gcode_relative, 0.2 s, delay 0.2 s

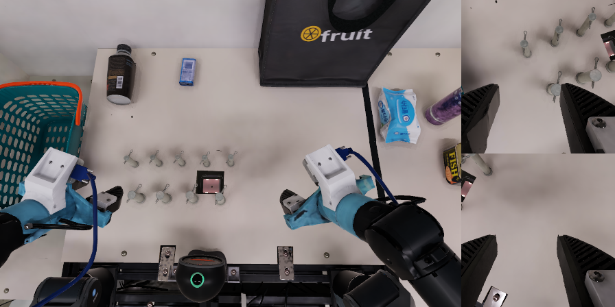R 201 -166 139, 38 23 -89, 45 -89 -4, 59. L 202 247 142, 47 -17 -87, -35 -94 -1, 59. Camera 107 -24 691, 29 1 -96, 1 -100 -1

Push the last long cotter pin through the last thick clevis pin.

T1 G91 G1 X-0.1 Y-1.9 Z0.0 A-0.3 B-0.3 C0.2 S59.6
T2 G91 G1 X0.0 Y0.0 Z0.0 A0.0 B0.0 C0.0 S59.6
